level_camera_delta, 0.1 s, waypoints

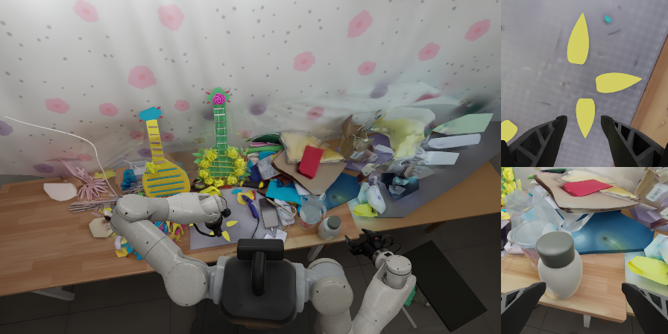R 432 1176 396, -29 58 76, 94 0 35, 82. L -182 1280 467, 0 100 0, 42 0 -91, 37. Camera 1331, -1 85 53, 100 1 0

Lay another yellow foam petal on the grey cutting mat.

L496499497500499499501
